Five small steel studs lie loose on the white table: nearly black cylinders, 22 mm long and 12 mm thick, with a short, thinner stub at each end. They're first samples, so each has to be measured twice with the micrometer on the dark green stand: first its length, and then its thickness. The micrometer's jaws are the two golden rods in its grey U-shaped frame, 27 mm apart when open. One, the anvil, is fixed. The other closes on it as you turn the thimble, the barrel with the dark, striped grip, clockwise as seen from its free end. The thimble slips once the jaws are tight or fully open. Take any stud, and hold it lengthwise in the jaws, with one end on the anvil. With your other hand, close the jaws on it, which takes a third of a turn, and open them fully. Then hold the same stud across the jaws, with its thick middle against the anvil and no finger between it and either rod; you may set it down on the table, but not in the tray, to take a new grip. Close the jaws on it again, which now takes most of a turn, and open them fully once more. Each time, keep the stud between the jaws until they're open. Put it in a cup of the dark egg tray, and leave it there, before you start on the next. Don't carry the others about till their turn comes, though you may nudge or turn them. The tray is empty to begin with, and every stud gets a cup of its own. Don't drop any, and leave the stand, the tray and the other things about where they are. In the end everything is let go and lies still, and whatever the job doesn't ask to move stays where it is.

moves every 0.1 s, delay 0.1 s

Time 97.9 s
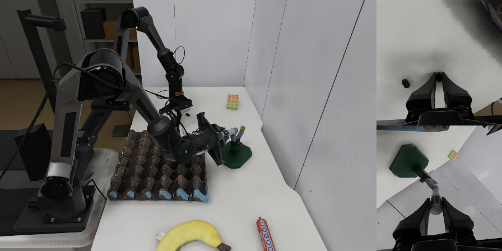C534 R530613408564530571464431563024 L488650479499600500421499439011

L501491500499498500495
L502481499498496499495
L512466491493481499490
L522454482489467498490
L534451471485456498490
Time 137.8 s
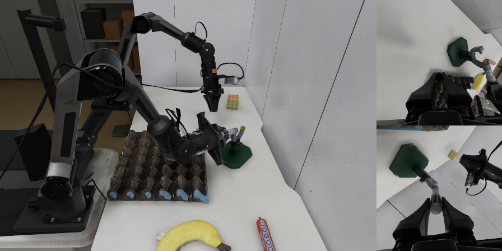C534 R530613407564530570464431563024 L529621454513591461539459418012

L534480440480469513490
L530484444481473512490
L524490453487483509490
L520494459493491505490
L513497471497497502490
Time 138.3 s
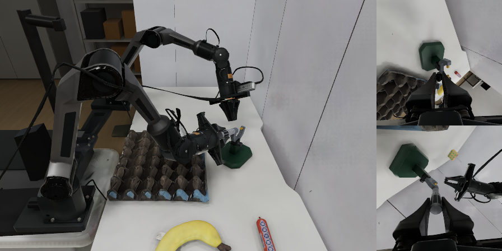C534 R530613407564530570464431563024 L543619432518583447573453450012

L507499480
L502497490
L501494495
L500491497
L500490498
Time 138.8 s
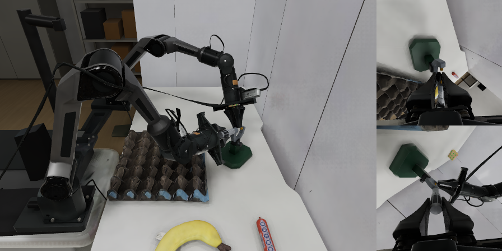C534 R530613407564530570464431563024 L545621426518583447575453453012

L500491498
L499491498
L499492498
L499494498
L500494499
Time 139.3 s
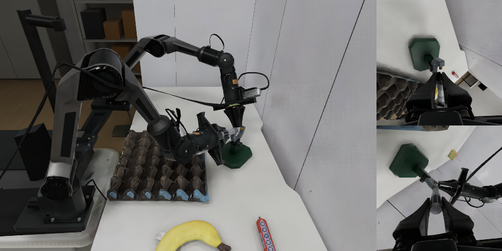C534 R530613407564530570464431563024 L545620426517583447574453452012

L501494500
L501495500
L501497500
hold
hold
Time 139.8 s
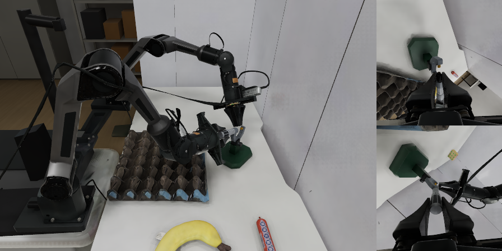C534 R530613407564530570464431563024 L545619426518583447574453452012

hold
L502504498
L503509495
L503512493
L502516493
L502516495
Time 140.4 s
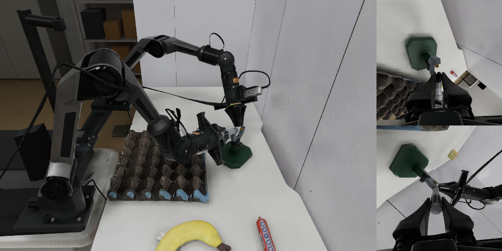C534 R530613407564530570464431563024 L546619424518582446573452452012

L502512497
L504509499
L504509499
R500500500516507518500 L504509501
R500500500532514536500 L504510502
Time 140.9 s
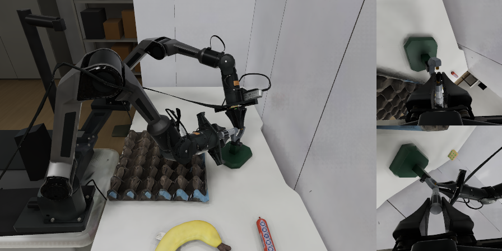C534 R530613407564530570466429562024 L546621424518582446573452452012

R500500500545520550500 L503509502
R500500500550522555500 L503508503
R500500500551523556500 L503508502
R500500500552523556500 L502508502
R500500500552523556500 L502508502
